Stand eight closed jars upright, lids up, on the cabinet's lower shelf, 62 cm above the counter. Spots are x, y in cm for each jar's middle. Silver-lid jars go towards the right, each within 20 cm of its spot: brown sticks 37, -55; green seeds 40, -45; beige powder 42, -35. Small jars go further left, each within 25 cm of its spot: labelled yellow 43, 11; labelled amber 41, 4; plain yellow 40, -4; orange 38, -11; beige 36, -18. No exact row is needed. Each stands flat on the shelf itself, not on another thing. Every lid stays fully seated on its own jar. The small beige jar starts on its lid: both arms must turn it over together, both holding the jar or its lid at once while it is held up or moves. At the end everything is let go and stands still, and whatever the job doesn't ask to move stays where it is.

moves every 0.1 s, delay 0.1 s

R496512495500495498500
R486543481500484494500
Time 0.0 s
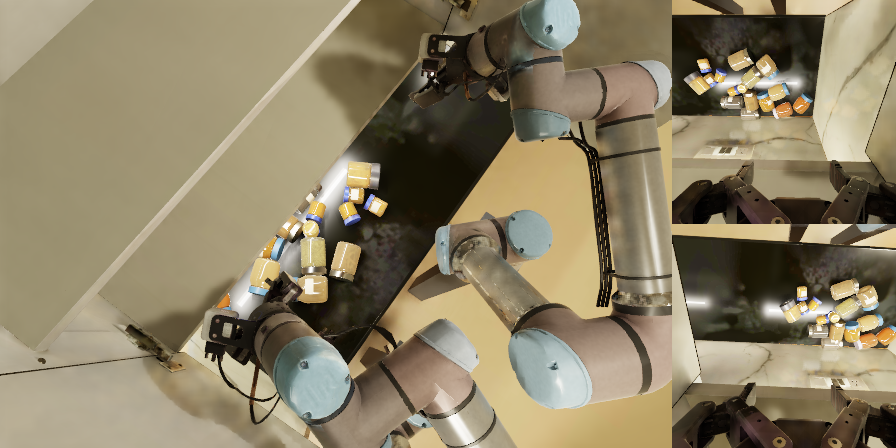C576 R543694374461588526444499417087 L463690263460586532439501421088

R475584458500467488500
R468624432501451482500
R473608439501457484500
R478622423501451482500
R487589441501464487500
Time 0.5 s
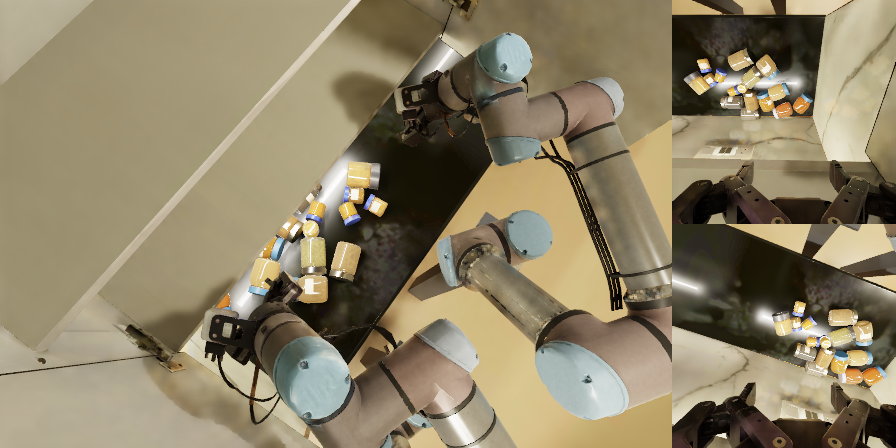C576 R536721360466593513478505403087 L463690263460586532439501421088

R493593434501462487500
R498578442501467489500
R500558456501475492500
R501538471501484495500
R501521484500491497500
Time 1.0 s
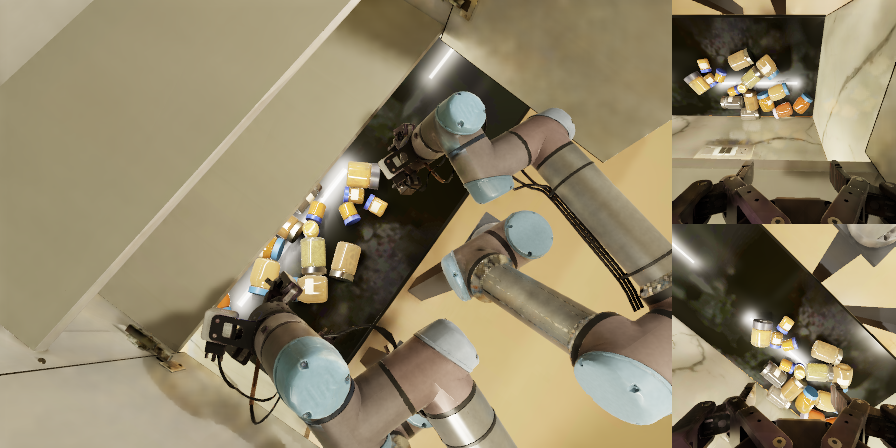C576 R534745343475597504512507401087 L463690263460586532439501421088

R500510492500496499500
R500505497
R500502499
hold
hold
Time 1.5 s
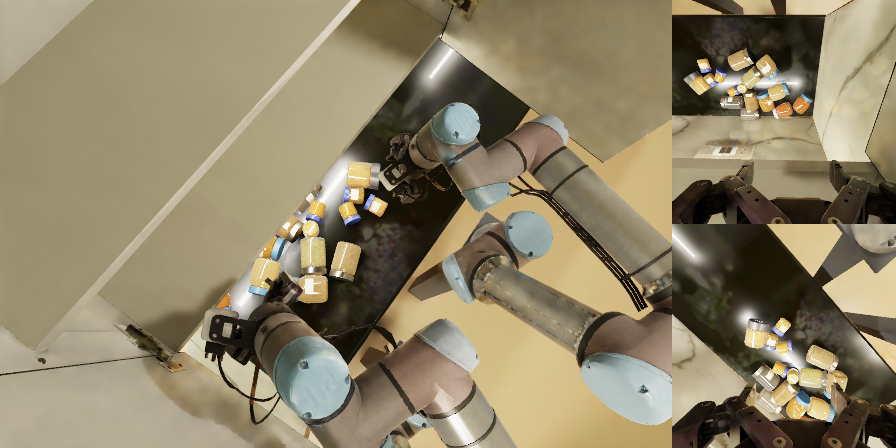C576 R534747341475597503516507401087 L463690263460586532439501421088

R498503500500498499500
R493508502501496499500
R486517504502491497500
R477529505503486495500
R468543505504480493500
R459557502506475492500
R452572496507470491500
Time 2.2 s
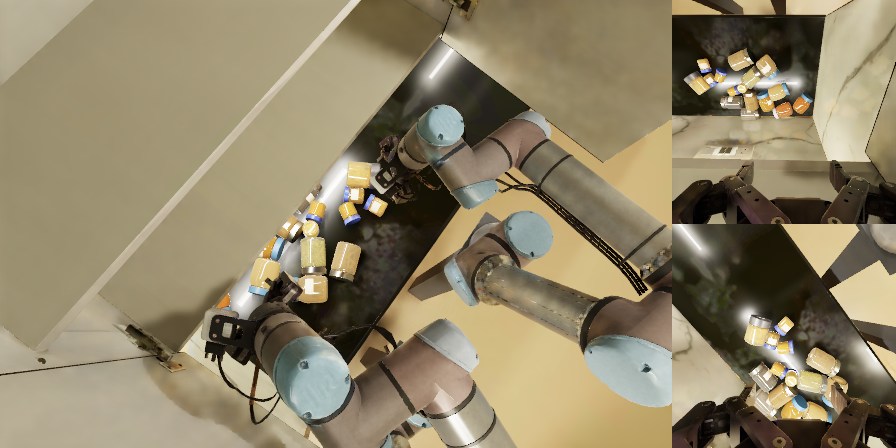C576 R527757343480598502531509405087 L463690263460586532439501421088

R447585487508466490500
R446597476509463489500
R448607465510461489500
R454614453510460489500
R467589460508469491500
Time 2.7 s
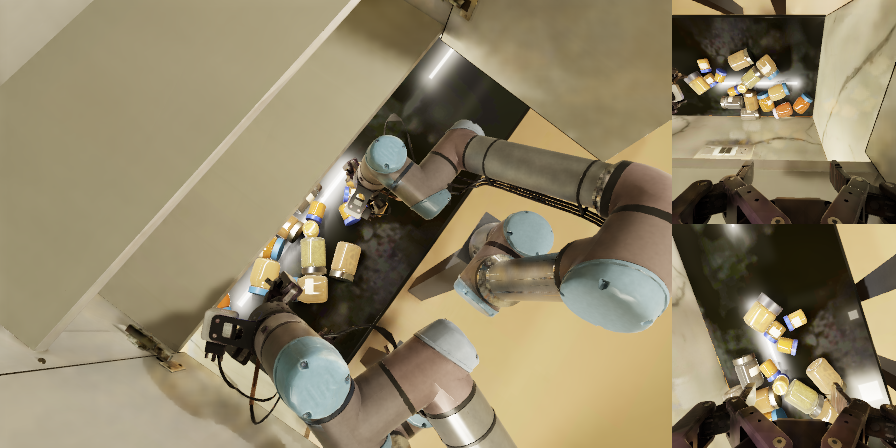C576 R512782337488599505562511422087 L463690263460586532439501421088

R475591453509469492500
R484591448509469492500
R491596442510468492500
R498596439510467492500
R506591440509469492500
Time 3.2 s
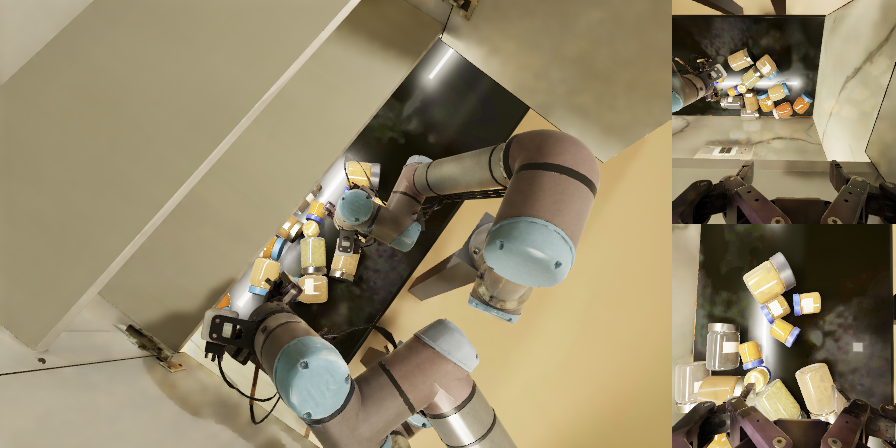C576 R506810322494599512585511448087 L463690263460586532439501421088

R511580446508472493500
R514565455507477495500
R512547467505483496500
R509530479504489498500
R506517488502494499500
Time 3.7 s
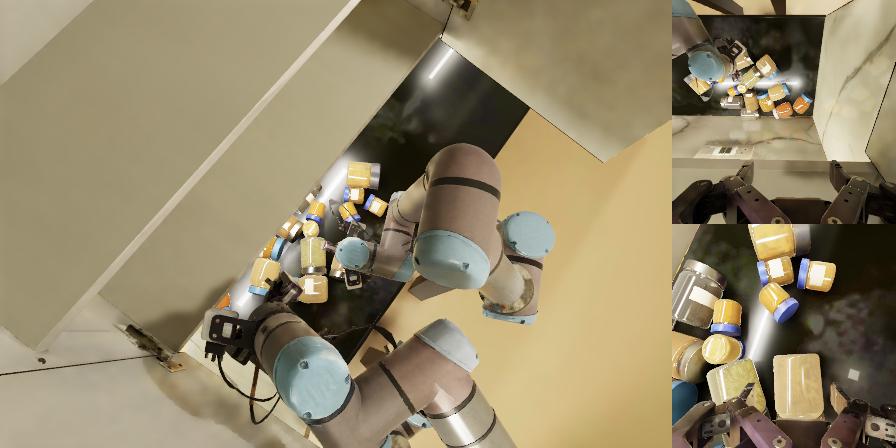C576 R509830308496598518595509471087 L463690263460586532439501421088

R503509494501497499500
R502505497
R501502498
hold
hold
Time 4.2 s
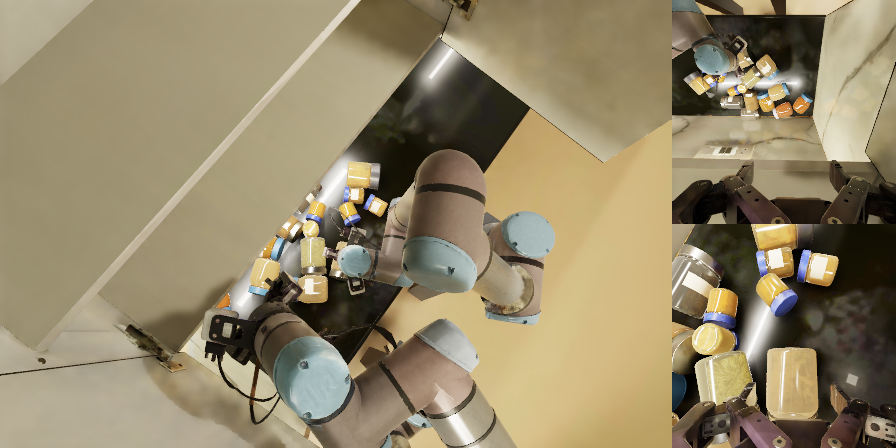C576 R510833307497598519596508474087 L463690263460586532439501421088

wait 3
R500506502
R500512504
R501517506
R501521507
R501523508
R501518506
R500519505
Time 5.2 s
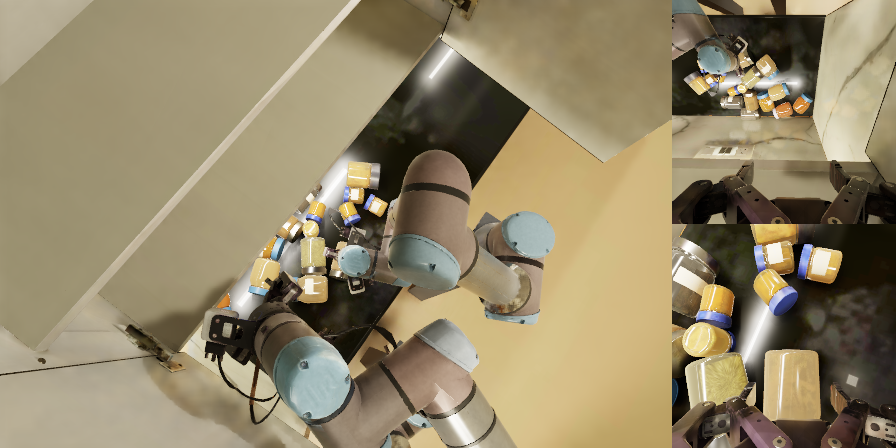C576 R510838308497598519596508474087 L463690263460586532439501421088

R500519505
R499521505
R499523505
R499524505
R499524505
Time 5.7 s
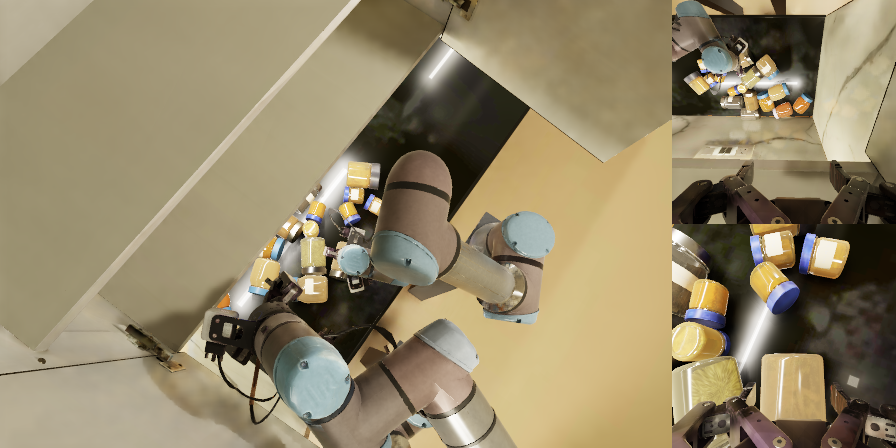C576 R510844310497598519596508474087 L463690263460586532439501421088

R500519504
R500516503
R500514503
R500509502
R500506501
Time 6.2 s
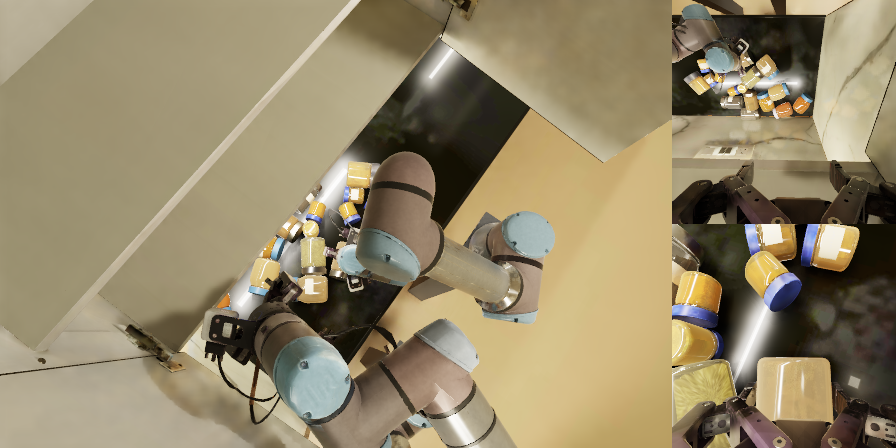C576 R509849311497598519596508474087 L463690263460586532439501421088

R500502500
R500499500
R500498500500500500460
R500497500500500500460
R500496500500500501460
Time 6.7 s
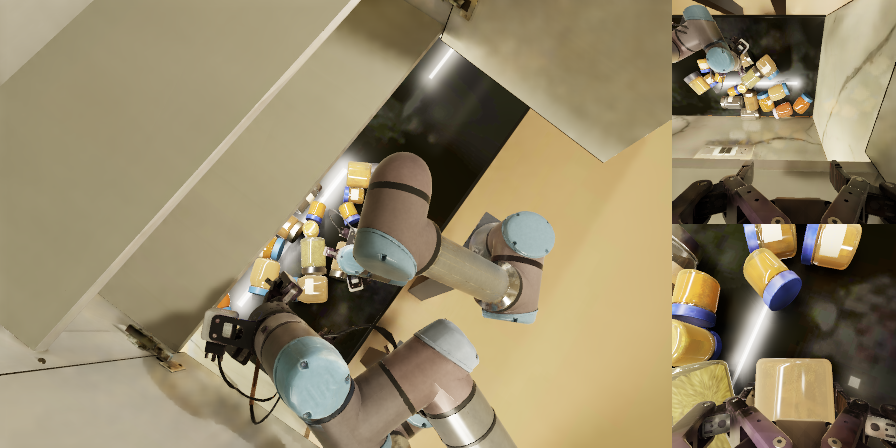C576 R509850311497598519596508474087 L463690263460586532439501421088

R500495500
R500495500500500500460
R499495500500500500460
R500490500500500500460
R500485500
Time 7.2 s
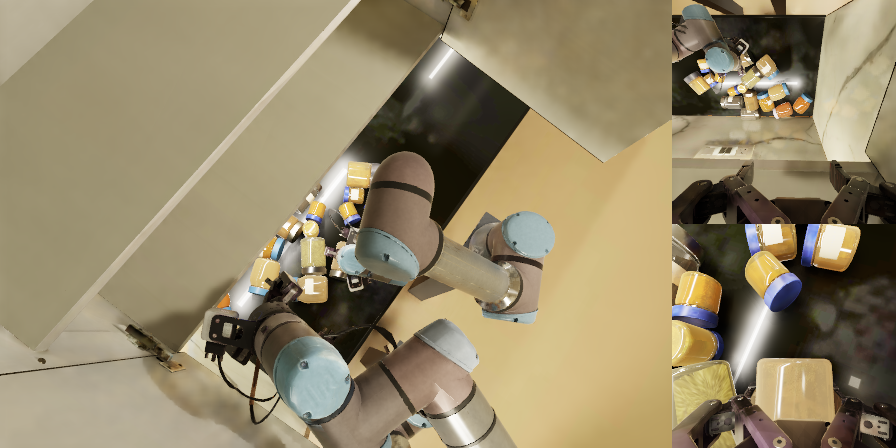C576 R509849311497598519596508474081 L463690263460586532439501421088

R500481500
R500477500
R500476500
R500475500
R501475500
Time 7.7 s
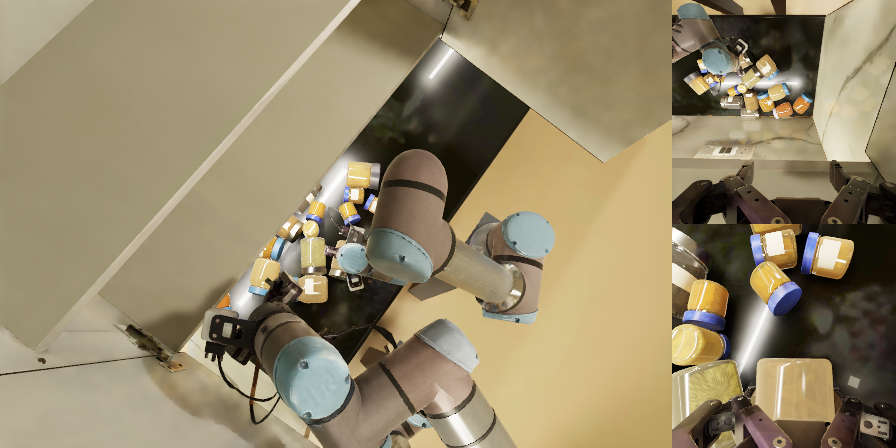C576 R509843311497598519596508474081 L463690263460586532439501421088

R501481500
R501487500
R500492500
R500496500
R500498501
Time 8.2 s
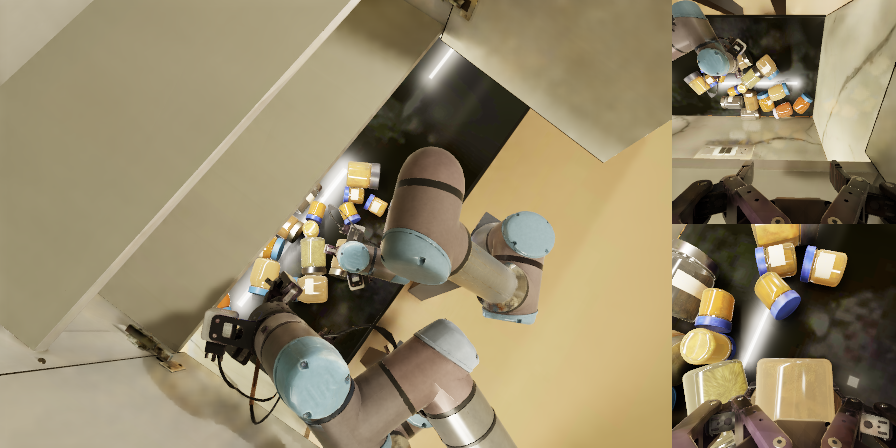C576 R509838311497598519596508474081 L463690263460586532439501421088

hold
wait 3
R498497501500500501490
R493488502501501504490
R484473505503503507490
R475454508504506512490
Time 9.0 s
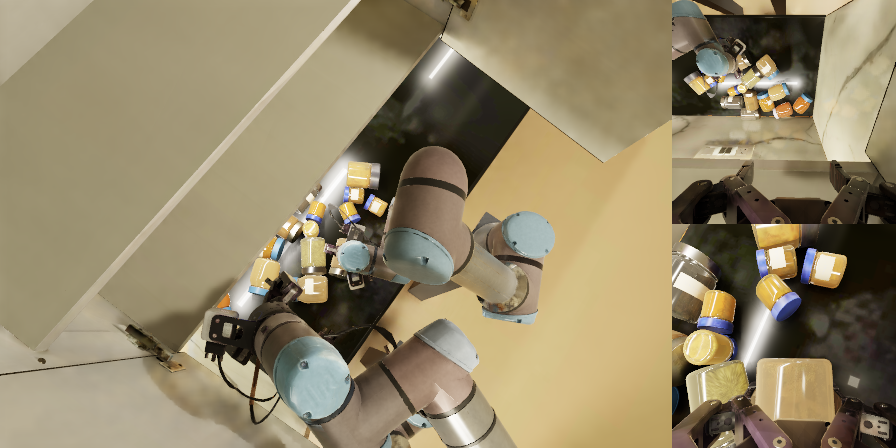C576 R509836311495598519596510474081 L463690263460586532439501421088

R466434511506509517490
R460413512507511523490
R457394513508513528490
R458375513508515532490
R469399510506512526490
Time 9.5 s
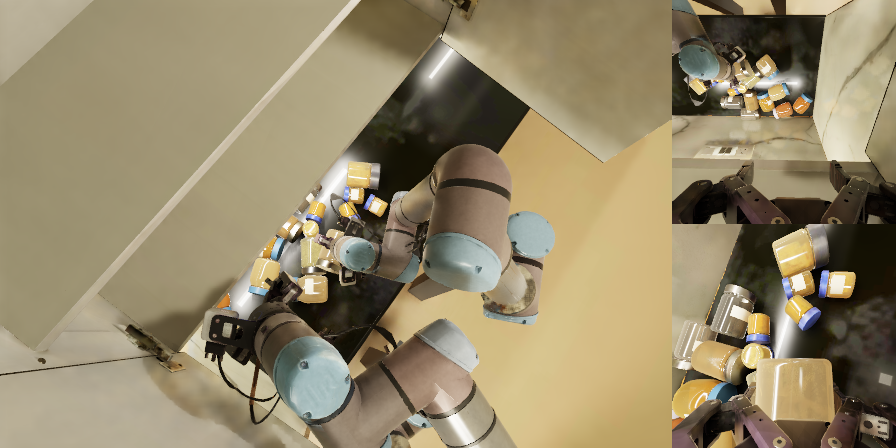C576 R497813315477593527588532465081 L463690263460586532439501421088

R474387509505513529490
R480375508504514532490
R486399505503512526490
R492382504503513531490
R502370502502515535490
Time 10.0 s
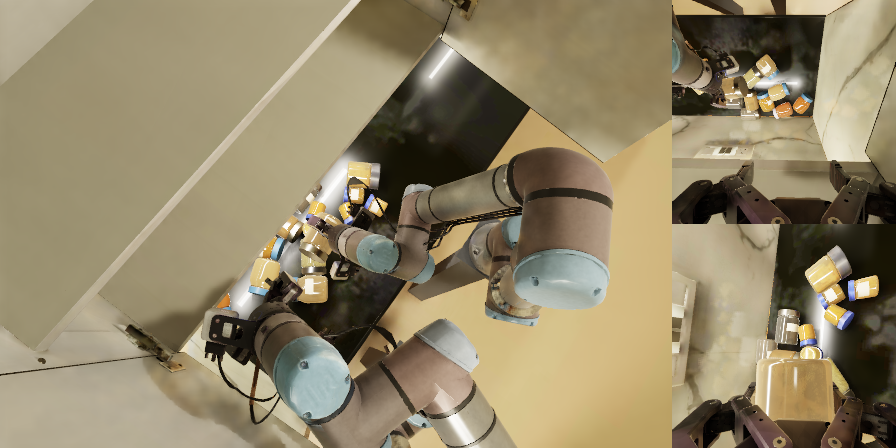C576 R490779318455581536569558456081 L463690263460586532439501421088

R504395501501512529490
R513381500500513533490
R523372498499513537490
R521397498499510530490
R532388497497511534490
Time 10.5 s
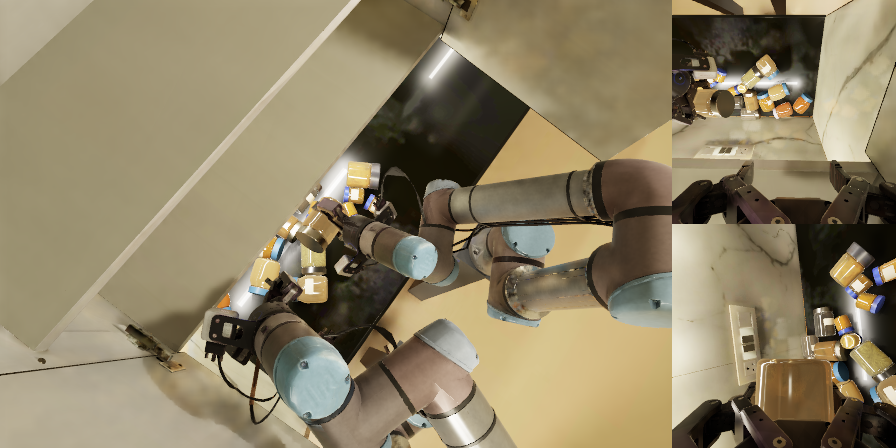C576 R493743318435562545539577449081 L463690263460586532439501421088

R542385495496511536490
R554378494495511540490
R546404495495509532490
R553408494495508533490
R557414494494507532490
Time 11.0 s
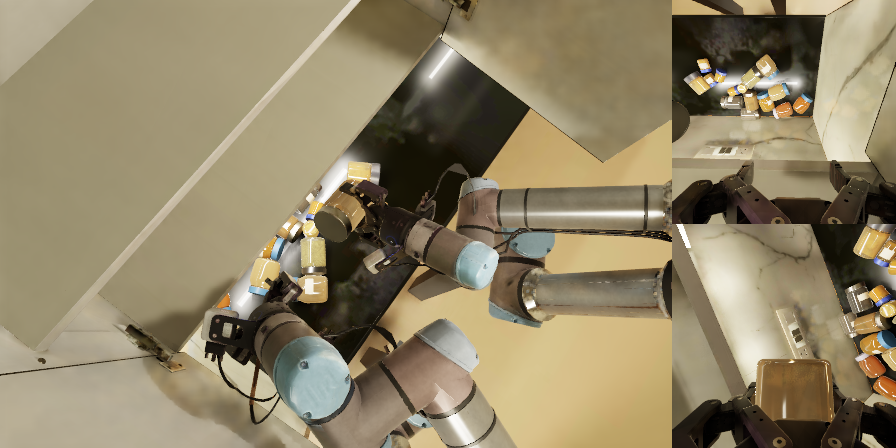C576 R506710317422538550504583444081 L463690263460586532439501421088

R562417493494507533490
R563422493493506532490
R560433493494505529490
R551447495494504524490
R539462496496502518490
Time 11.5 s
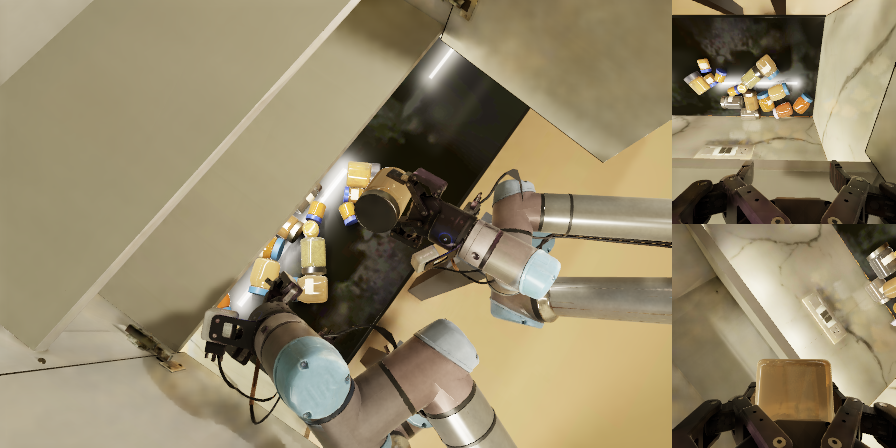C576 R523687315417516554475575439081 L463690263460586532439501421088

R525476497497501511490
R514486498498501507490
R507493499499500503490
R503497499
R501498499
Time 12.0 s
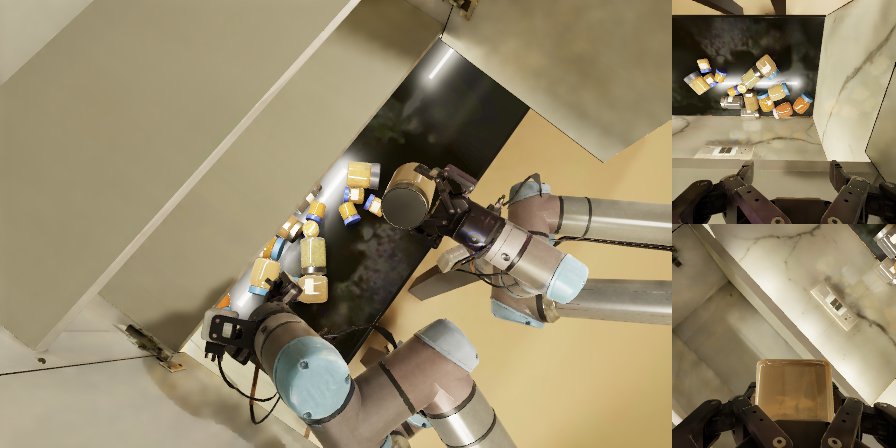C576 R529681315417509555467571438081 L463690263460586532439501421088

hold
hold
R497499504498501501490
R491497516495505503490
R481495535489511506490
R471492560483517511490
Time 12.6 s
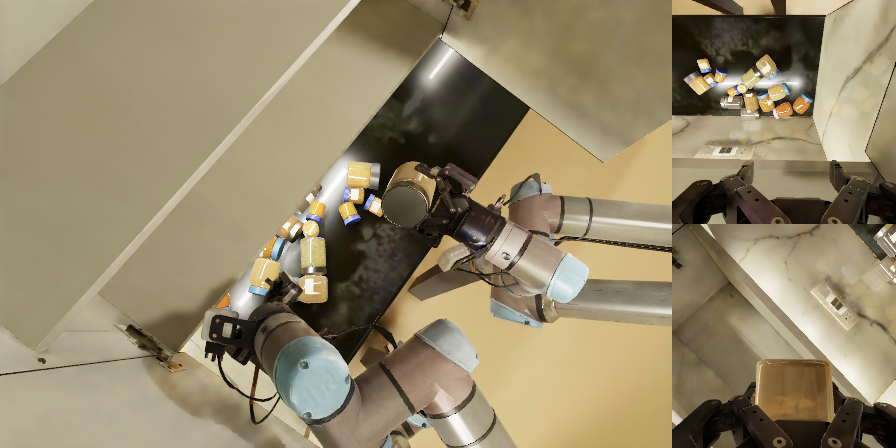C576 R528681317418509556465569437081 L463690263460586532439501421088

R464490587478524515490
R462491614474529520490
R466494638471534524490
R476496613478527520490
R486500626478529523490
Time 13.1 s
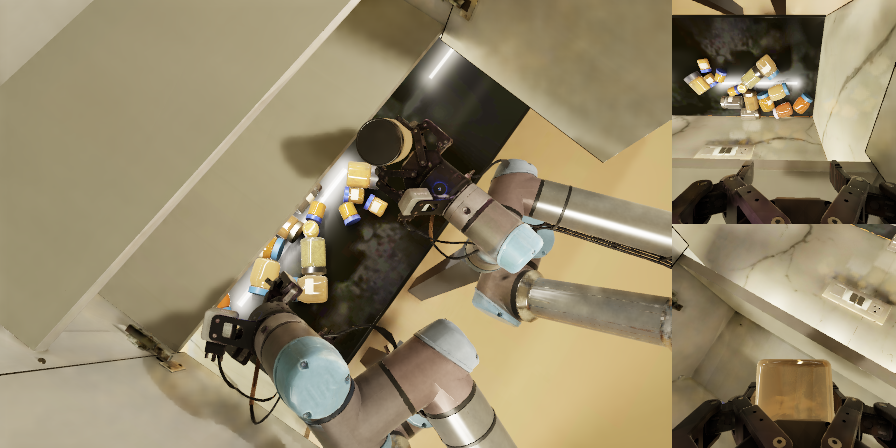C576 R518679347434513574437544436081 L463690263460586532439501421088

R497504635479529524490
R501504608484523520490
R510508617484524521490
R519510614486523521490
R524511609487522521490
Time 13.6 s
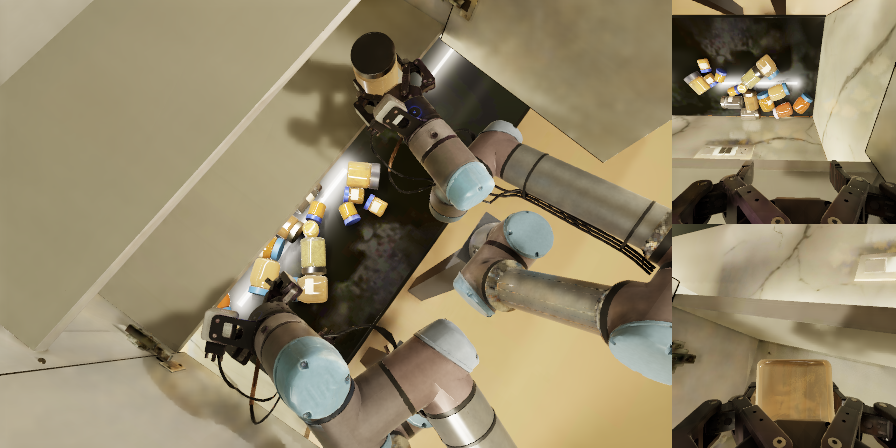C576 R517681381453516587415517450081 L463690263460586532439501421088

R523510590490518517490
R518507562493513512490
R511504537496508507490
R506501520498504504490
R502500510
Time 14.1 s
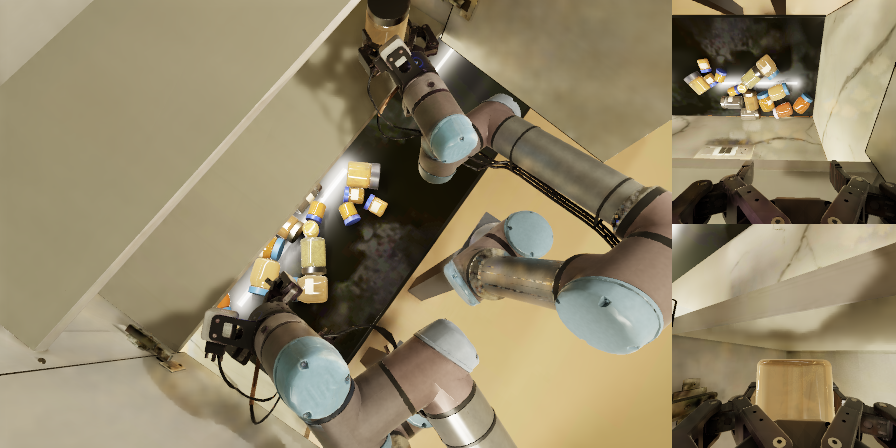C576 R522683403464518592407501463081 L463690263460586532439501421088

R501499505
R500499502
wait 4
R499505500
R499511500
R500515500
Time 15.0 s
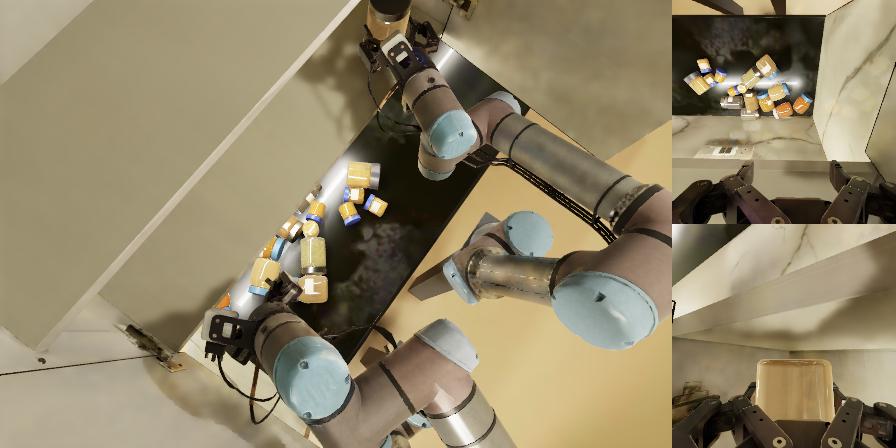C576 R523683404464517592407500464081 L463690263460586532439501421088

R500516500
R500514500
R500510500
R500508500
R500506500500500500514
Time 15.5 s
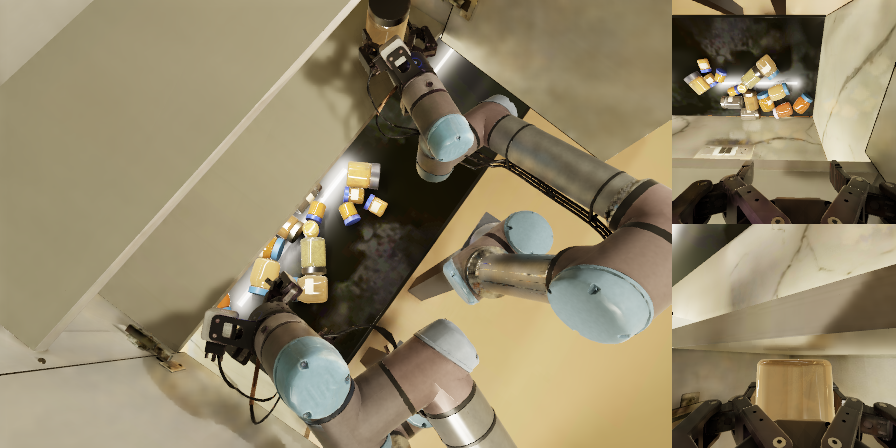C576 R523687404464517592407500464081 L463690263460586532439501421088

R500504500500500500507
R500503500500500500507
R500503499500500500507
R502498495500500500507
R504495491
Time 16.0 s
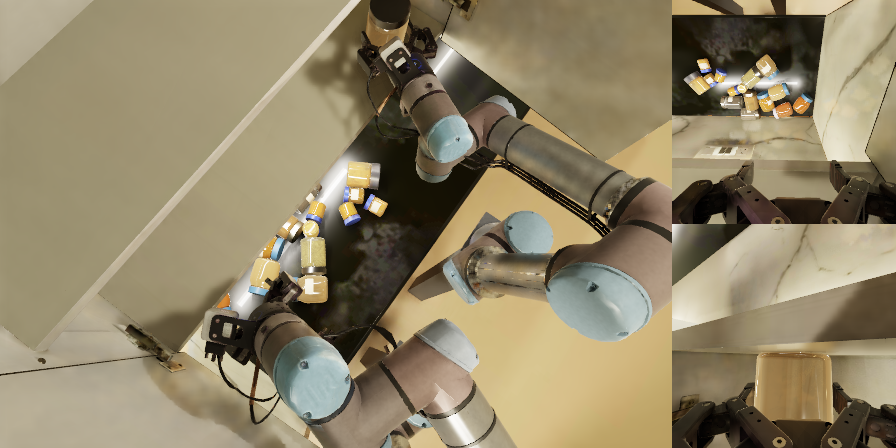C576 R523687404464517592407500464087 L463690263460586532439501421088

R505491487
R506489484
R507487483
R507487482
R507486482
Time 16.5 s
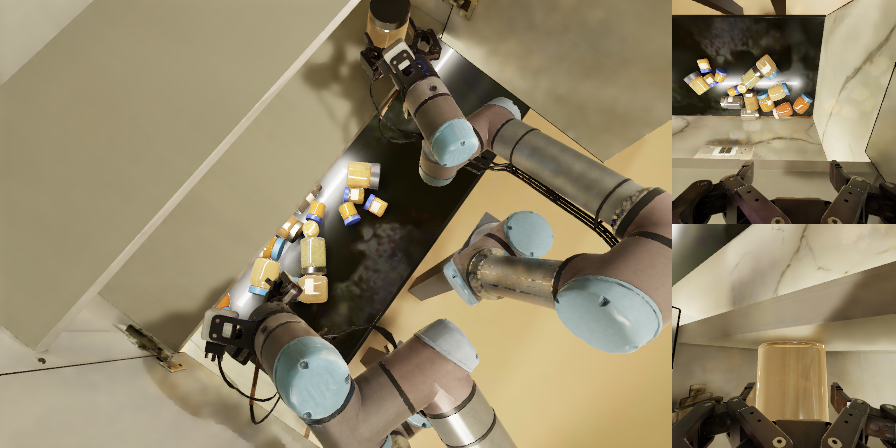C576 R524683400464517592407499464087 L463690263460586532439501421088

R507486482
R506489485
R504492489
R502496493
R501498496
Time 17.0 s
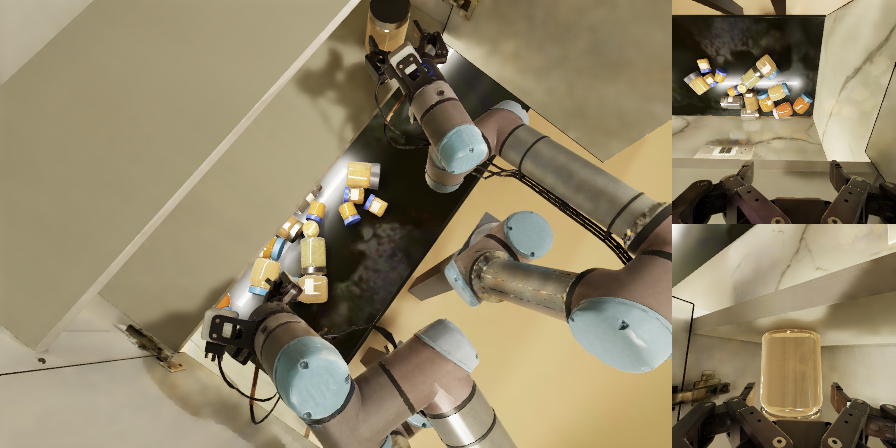C576 R526680396464517592407499464087 L463690263460586532439501421088

R501500498
hold
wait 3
R497505484499497498500
R490515445499489494500
R486530394499479488500
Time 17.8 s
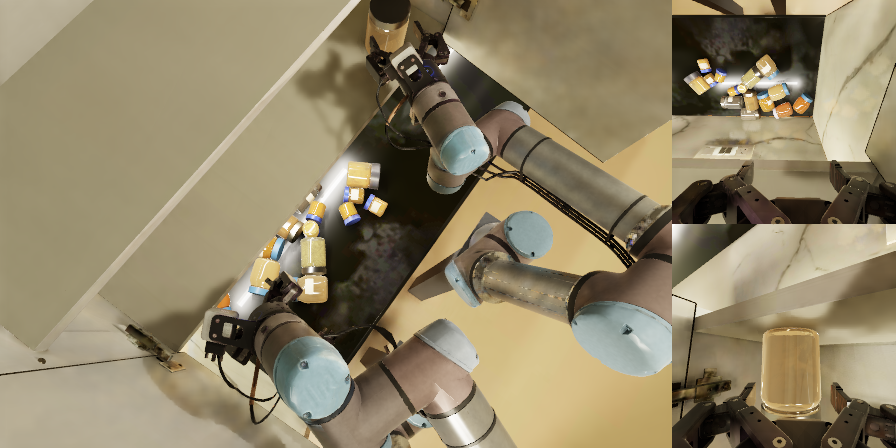C576 R525681391462518591408501461087 L463690263460586532439501421088

R488528401499480489500
R494544368500472486500
R499536399500478489500
R508550380501473486500
R516557379501471486500
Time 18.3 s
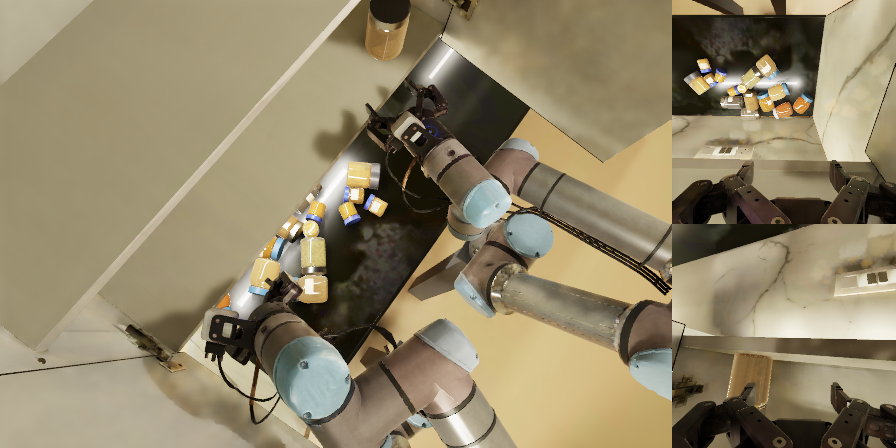C576 R523690360445523580420511442087 L463690263460586532439501421088

R515548404501477488500
R516542422502480490500
R511529451501487494500
R507518471501492496500
R504510484501496498500
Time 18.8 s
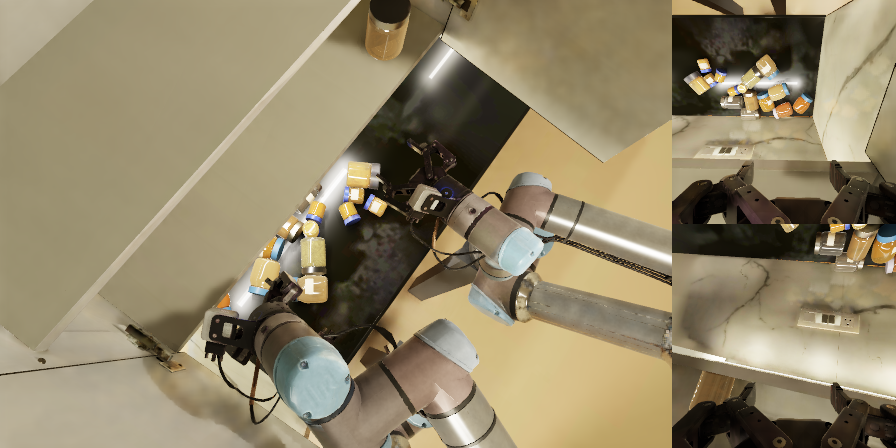C576 R527702335432529567435519426087 L463690263460586532439501421088

R502505492
R501503496
R501502498
R500501499
hold
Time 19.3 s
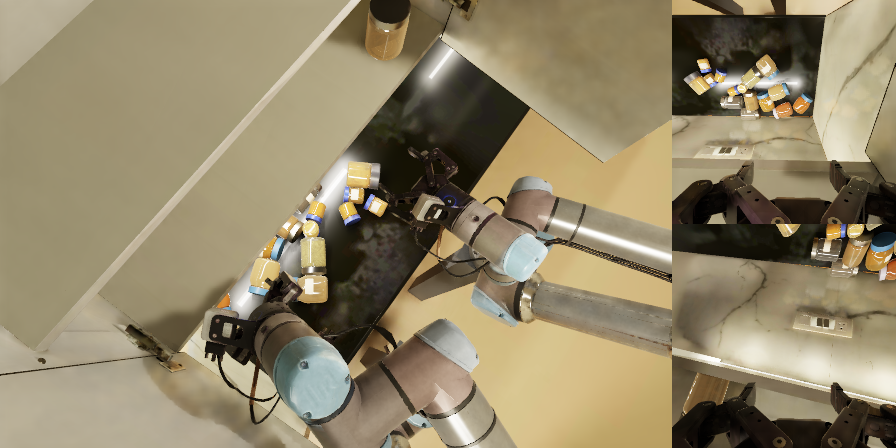C576 R528703333431529566436520425087 L463690263460586532439501421088

R498502500500499498500
R493505501501498495500
R486511501502496490500
R476517502504493484500
R465525502506490477500
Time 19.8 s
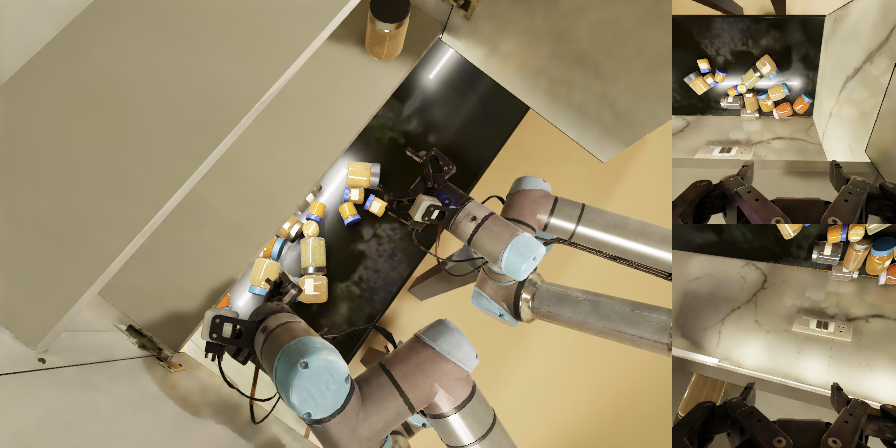C576 R526705333431532565439524424087 L463690263460586532439501421088

R455535502509486470500
R446545501511483464500
R439557499512479459500
R434569496514475455500
R430581492514471451500
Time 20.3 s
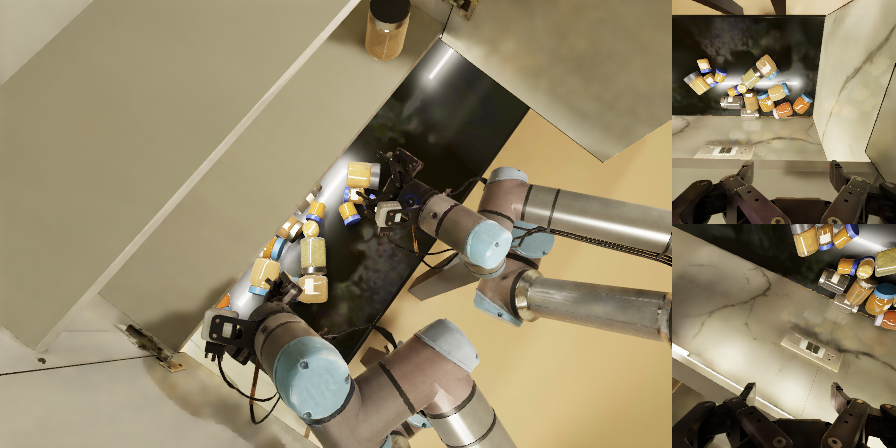C576 R511717334435549559465549420087 L463690263460586532439501421088

R429594488515467449500
R430606483515463447500
R448585485512471459500
R451593481511468459500
R456603477511466458500
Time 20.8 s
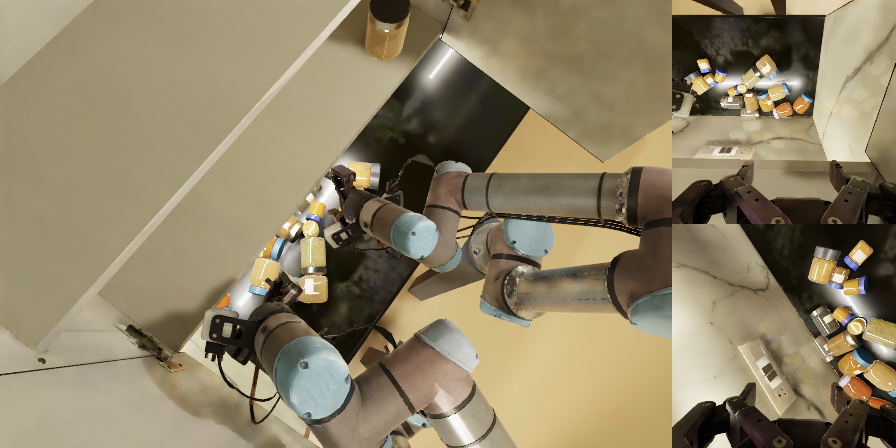C576 R492744330448571548520565426087 L463690263460586532439501421088

R457618472511461455500
R468596477508469464500
R473605473508466463500
R480611470507465462500
R485622467507462460500
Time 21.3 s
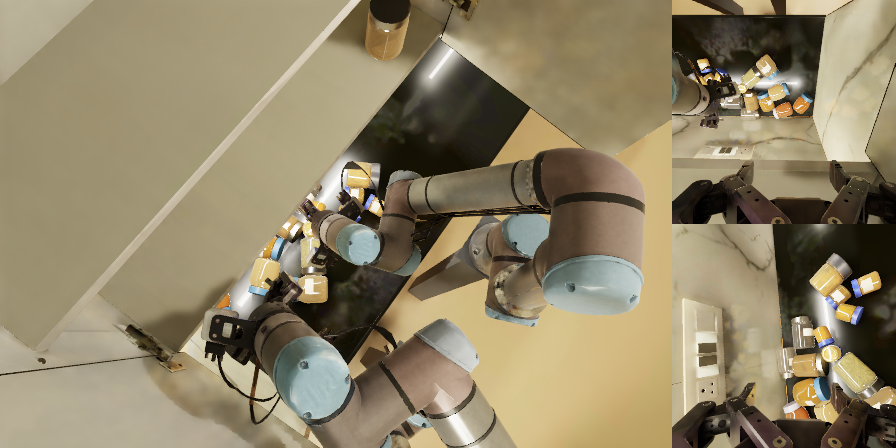C576 R481775323465585540567553448087 L463690263460586532439501421088

R490598473505469468500
R496600472504468468500
R502599472503469469500
R507602471503468469500
R512600471502469471500
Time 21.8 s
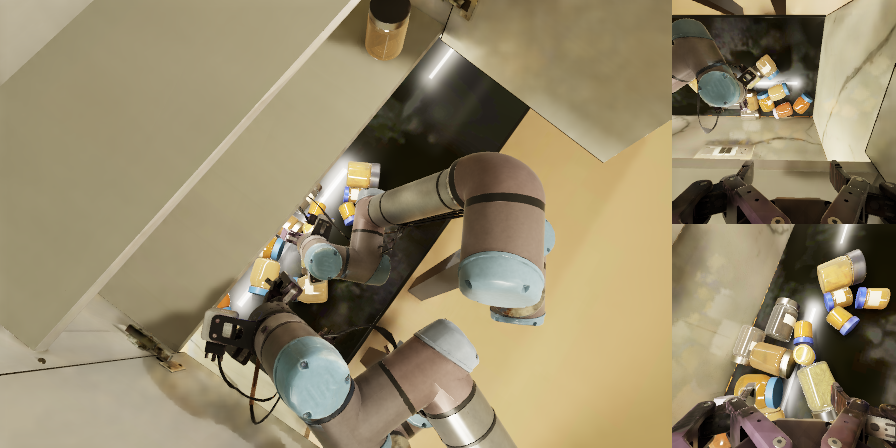C576 R479806314483592535594525479087 L463690263460586532439501421088

R514590474501472474500
R515575478501477478500
R512555484500483484500
R509536490500489490500
R505521494500494494500
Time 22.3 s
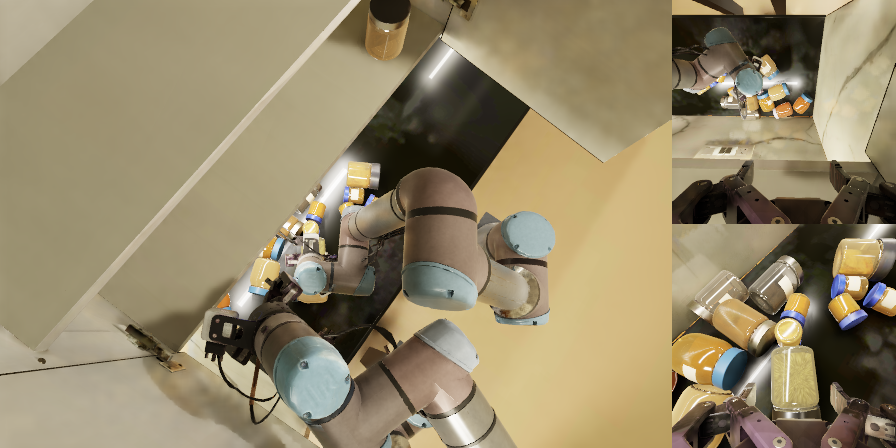C576 R482829307496594534600503503087 L463690263460586532439501421088

R503511497500497497500
R501506498
R501503499
R500502499
hold
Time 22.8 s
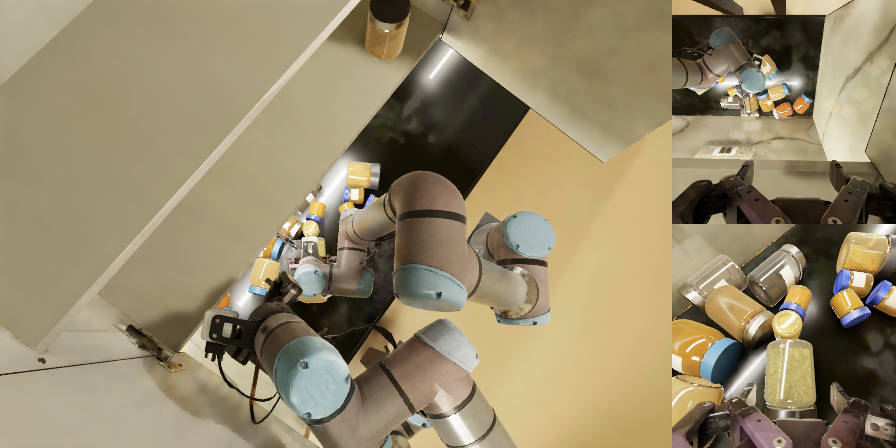C576 R483832307498594534600500505087 L463690263460586532439501421088

hold
R500507501
R499512503
R499517505
R498521507
R499522509
R499523509
R499524509
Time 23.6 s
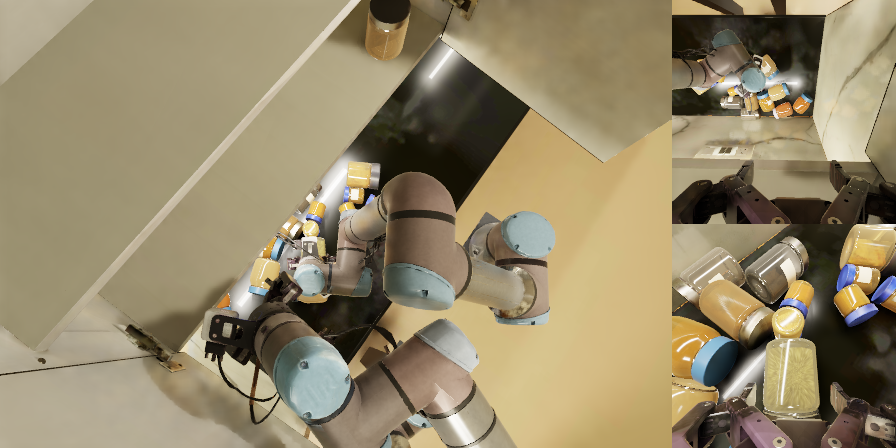C576 R483837308498594534600500506087 L463690263460586532439501421088

R499524509
R499524509
R499524509
R499524509
R500521508
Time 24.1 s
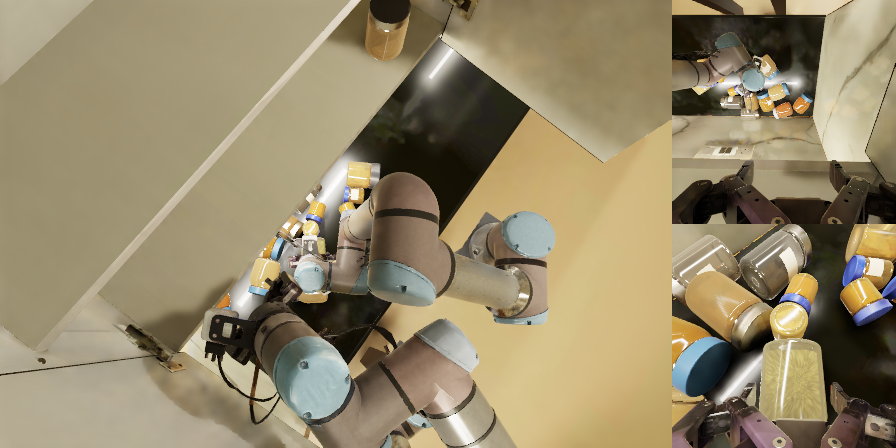C576 R483844311498594534600500506087 L463690263460586532439501421088

R500518507
R500512504
R500507502
R500503501
R500500500
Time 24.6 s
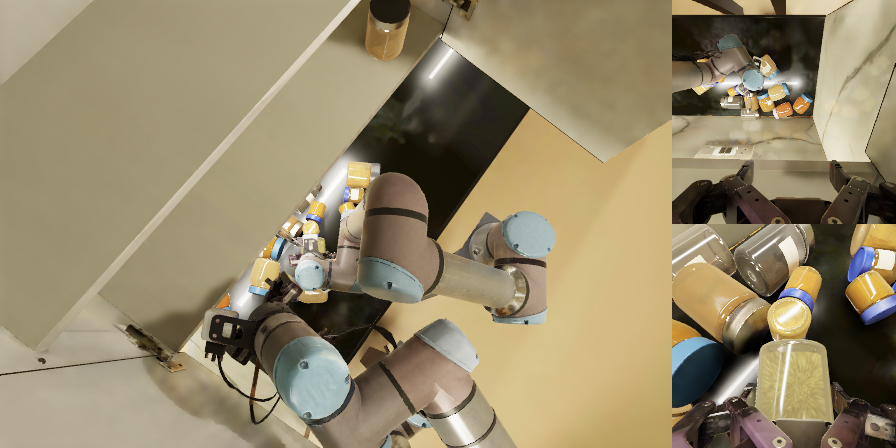C576 R483848312498594534600500506087 L463690263460586532439501421088

R500499500500501500460
R500498500500501500460
R500497500500501500460
R499495500
R499495500500500500460
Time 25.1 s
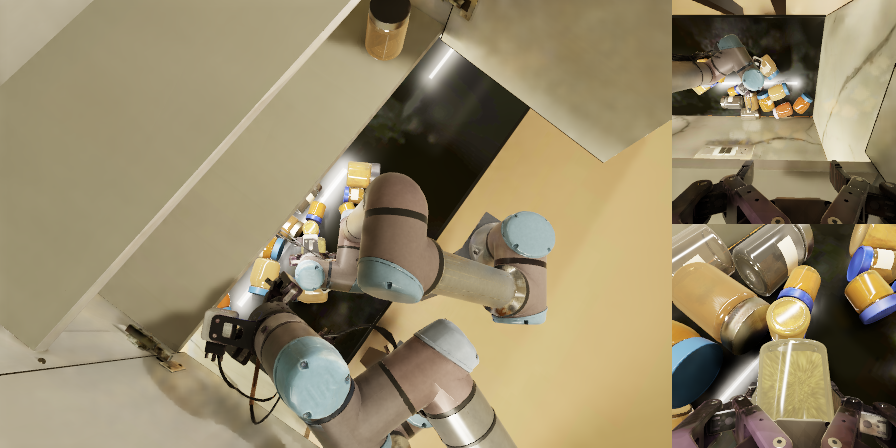C576 R483848312499594534600500505080 L463690263460586532439501421088

R499495500500500500460
R499490500500500500460
R499485500
R500480500
R500477500
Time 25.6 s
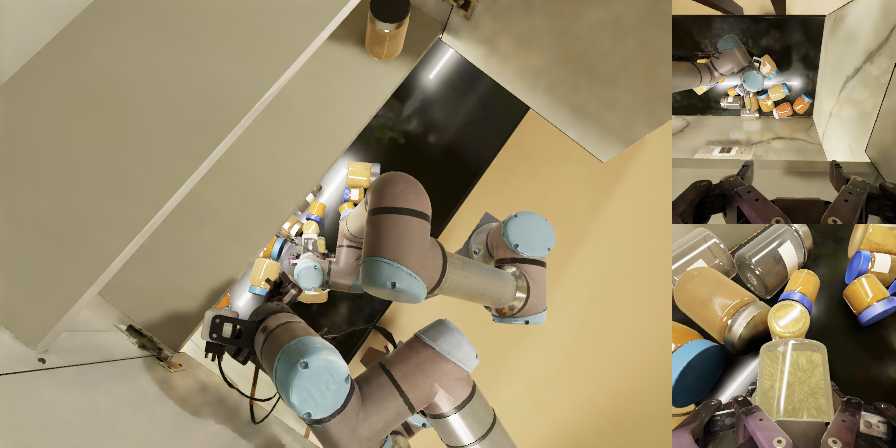C576 R483845312499594534600500505080 L463690263460586532439501421088

R500475500
R500475500
R500475500
R500474500
R500474500
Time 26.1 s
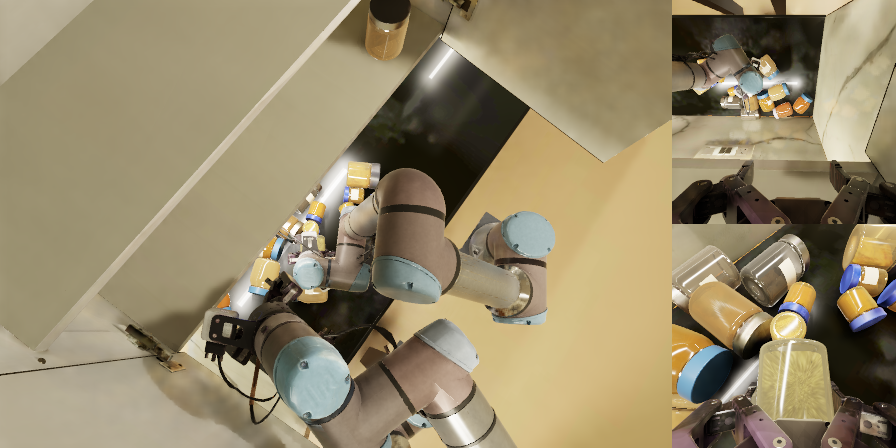C576 R483839312499594534600500505080 L463690263460586532439501421088

R500474500
R500474500
R500474500
R500480500
R500486500
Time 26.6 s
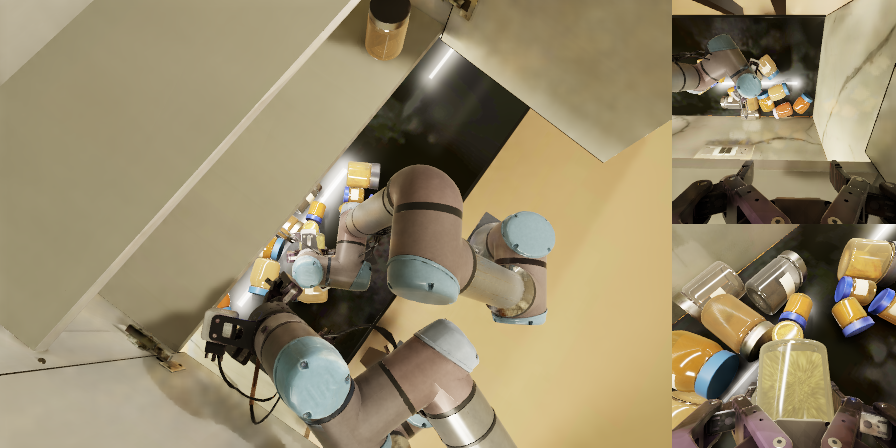C576 R483831312499594534600500505080 L463690263460586532439501421088

R500492500
R500496500
hold
hold
hold
